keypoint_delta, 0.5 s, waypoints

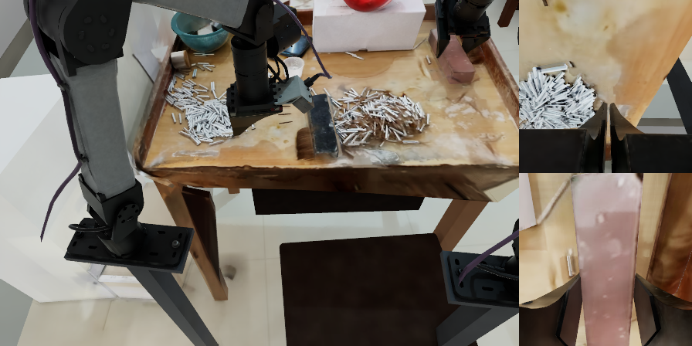R 408 530 754, 1 91 42, 100 1 -5, 50. L -81 520 522, -1 100 -2, 5 -2 -100, 3. Camera 559, -6 79 62, 100 8 0

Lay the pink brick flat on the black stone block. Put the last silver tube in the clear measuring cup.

R501459476542498503459497507 L515456527517501514515499505
